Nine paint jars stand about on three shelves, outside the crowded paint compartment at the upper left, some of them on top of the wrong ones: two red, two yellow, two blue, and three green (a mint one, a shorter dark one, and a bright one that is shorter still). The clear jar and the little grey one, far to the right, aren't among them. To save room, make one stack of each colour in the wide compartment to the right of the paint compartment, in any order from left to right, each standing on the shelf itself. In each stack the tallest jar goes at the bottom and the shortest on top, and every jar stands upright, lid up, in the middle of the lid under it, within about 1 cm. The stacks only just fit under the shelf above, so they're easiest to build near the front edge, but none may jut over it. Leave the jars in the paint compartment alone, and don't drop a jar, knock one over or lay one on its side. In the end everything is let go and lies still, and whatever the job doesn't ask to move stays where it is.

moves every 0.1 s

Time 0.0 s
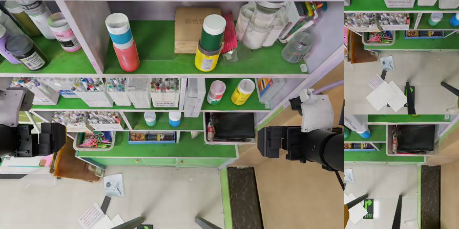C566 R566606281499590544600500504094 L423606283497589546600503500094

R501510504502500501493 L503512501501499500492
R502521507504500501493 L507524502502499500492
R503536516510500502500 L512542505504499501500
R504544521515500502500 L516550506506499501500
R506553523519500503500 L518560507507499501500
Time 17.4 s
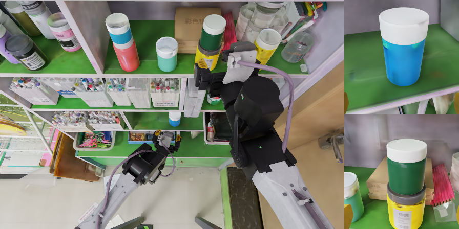C566 R531595328484511598599498516087 L495741331524525594597501475087

L499513494497502502500
L498512494497502502500
L498513494497502502500
L498513493497501502500
L498512494497501502500
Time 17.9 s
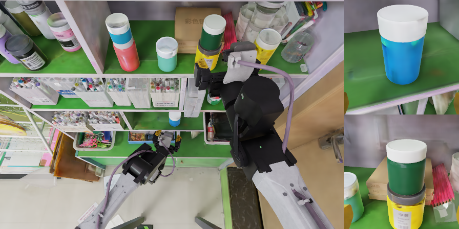C566 R531595328484511598599498516087 L496741331525526593597501474087

L498509495
L499504497
hold
hold
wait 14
R501502511500499500495
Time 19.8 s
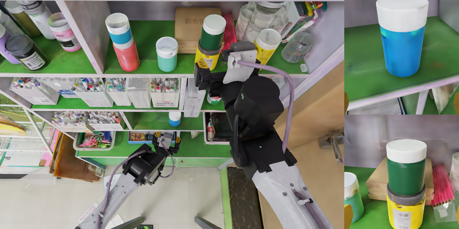C566 R531595328484511598599498516087 L495744330525528593596502473088

R501503523500498500495
R498506536
R493508542
R490507544
R490505544
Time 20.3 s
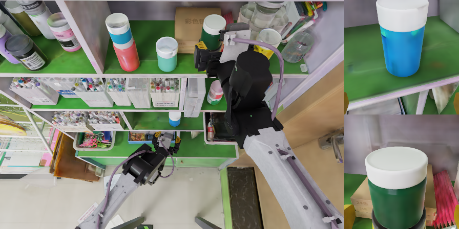C566 R531597346485511598599498515083 L495744330525528593596502473088

R490502537500499500500
R490501531
R492501517
R494503507
R495504501
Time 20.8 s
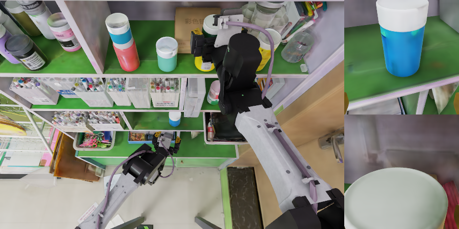C566 R529596356485509598599499515083 L495744330525528593596502473088

R495504500
R495505500
R495506500
R495505500
R496503500
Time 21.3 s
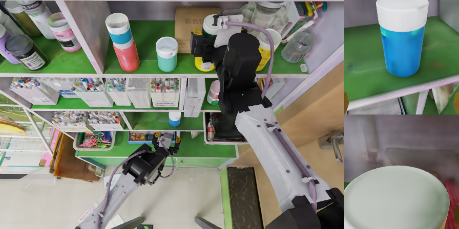C566 R529597356485510598599499515083 L495744330525528593596502473088

R497502500
R498500500
hold
hold
R500494497501500500460
R501490495502500500460
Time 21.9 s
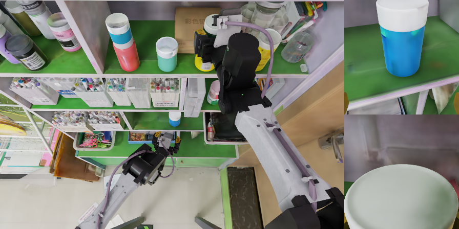C566 R529597356484511598599499516060 L495744330525528593596502473088

R501490495502501500460
R501490495502501500460
R501490495502501500460
R501490495502501500460
R501490495
R501490495
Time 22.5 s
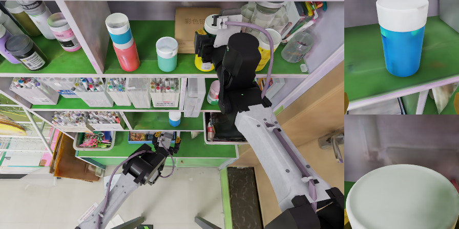C566 R529597356484511598599499516059 L495744330525528593596502473088

R502475493505501501490
R502459491507500502490
R502469484504500501490
R501480478503501501490
R501482470504501501490
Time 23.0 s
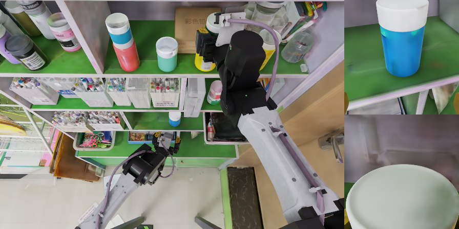C566 R529594352486511598599498515059 L495744330525528593596502473088

R500489466503501501490
R494493460503501501490
R489494455503501501490
R471494441502501500490
R458494431
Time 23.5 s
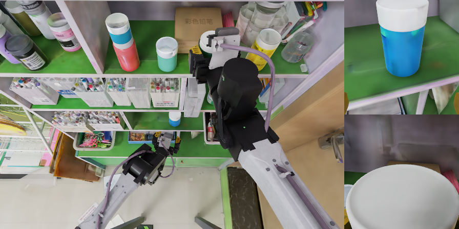C566 R524593337486511598599497515059 L495744330525528593596502473088

R449495420
R450498415501504500490
R479501453499507501490
R508501492498509503490
R514502531498510504490
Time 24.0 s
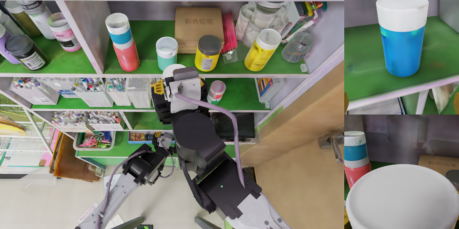C566 R503591310481510598598495520059 L495744330525528593596502473088

R499498547500507504490
R485496552500502503490
R482498549500498503490
R490495532501497503490
R496495517501498503490
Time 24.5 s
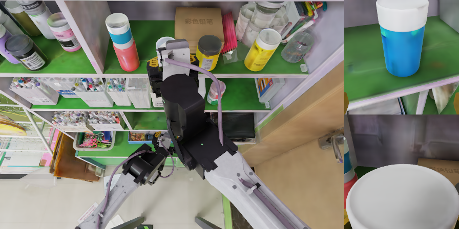C566 R500592327486512598599495515059 L495744330525528593596502473088

R498494508502498503490
R499494507502499503490
R500496506501499503490
R500496507
R500497506
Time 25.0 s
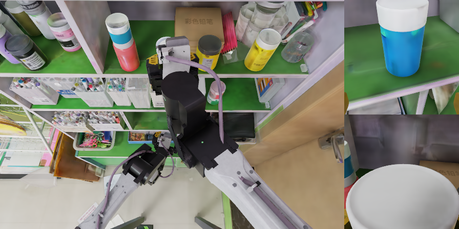C566 R500591327485512598599496515059 L495744330525528593596502473088

R500499504
hold
hold
hold
hold
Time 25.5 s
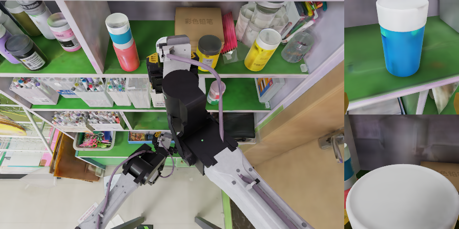C566 R500591328484511598599498516059 L495744330525528593596502473088

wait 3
R499500512
R498499524
R496502536
R494505542
R493508540
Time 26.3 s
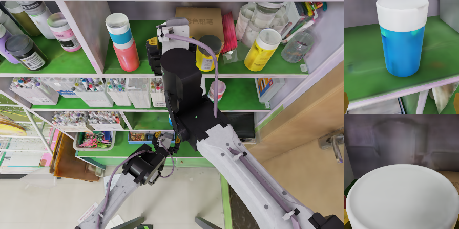C566 R499590340486510599599499514059 L495744330525528593596502473088

R493509536
R494510527
R494510521500498498490
R495513515
R495514513
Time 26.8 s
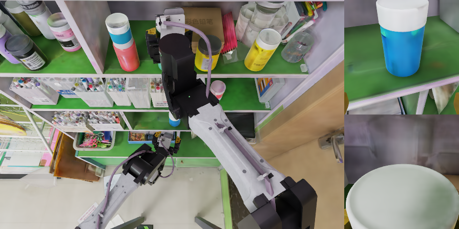C566 R497595353485510598599500515059 L495744330525528593596502473088

R497511508
R498506503
hold
hold
hold
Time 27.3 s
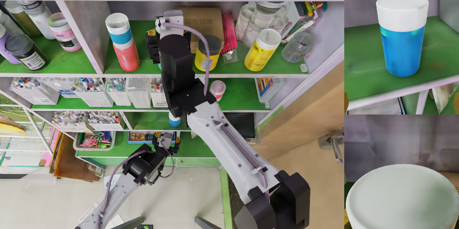C566 R497597354485510598599499515059 L495744330525528593596502473088

R499500499500500498535
R499500499500500499535
R500500499500500499527
R500505499
R500506499
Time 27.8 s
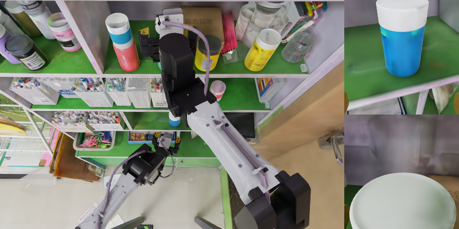C566 R497595354485509598599499515092 L495744330525528593596502473088

R500506499
R500496489500501500500
R501487480502502501500
R502487472
R503485467503502501500
R503487461503501501500
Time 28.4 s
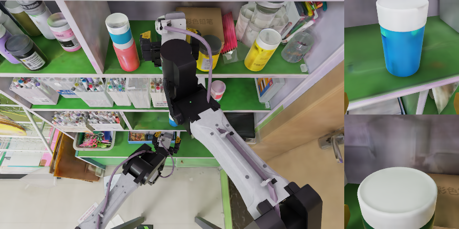C566 R498593348486508599599499514092 L495744330525528593596502473088

R505494459
R518505459502500501500
R530511460504499501500
R546524464505499500500
R557533469506499500500
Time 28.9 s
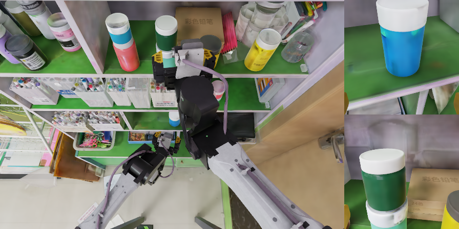C566 R506595334485501599599500515092 L495744330525528593596502473088

R563541479505499499500
R559545485504498498500
R542545492500496497500
R527544497496495497500
R509528498496494498500
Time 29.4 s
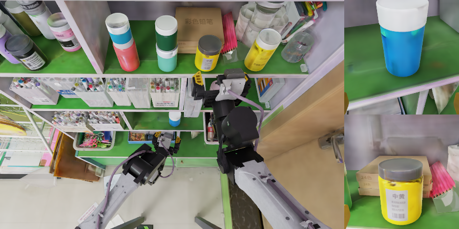C566 R532610329489494599599499511092 L495744330525528593596502473088

R500519498497495498500
R496516498497496499500
R497516499496498499500
R499516499496499499500
R499516499496499499500
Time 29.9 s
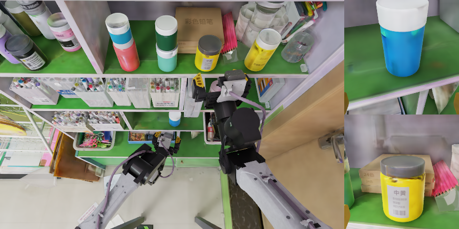C566 R532611329485494599599498515092 L495744330525528593596502473088

R499514500497499499500
R500510500
R501505500
hold
hold
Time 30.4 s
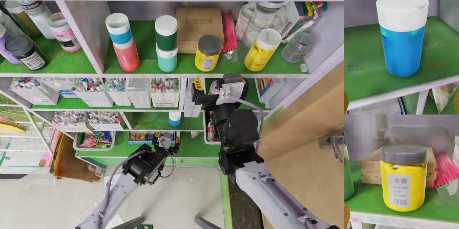C566 R532615329485497599599498515092 L495744330525528593596502473088

hold
hold
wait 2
R497500515
R495500529501500500500
R493498542
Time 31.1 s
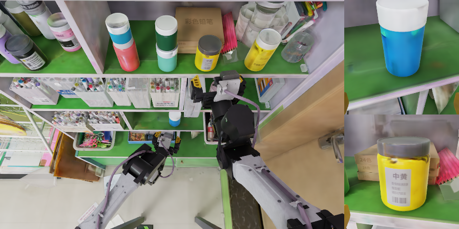C566 R531619334485499599599498515092 L495744330525528593596502473088

R493491545503500501500
R493489545504500501500
R493491544503500501500
R495492536
R496490527
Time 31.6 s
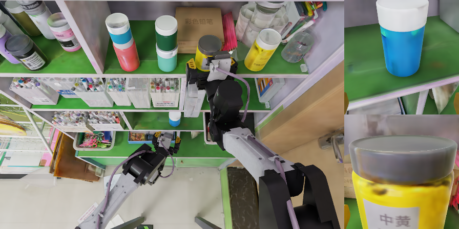C566 R529620350485499599599498515092 L495744330525528593596502473088

R498487515
R498487509503499501500
R499489505
R499490505
R499489505
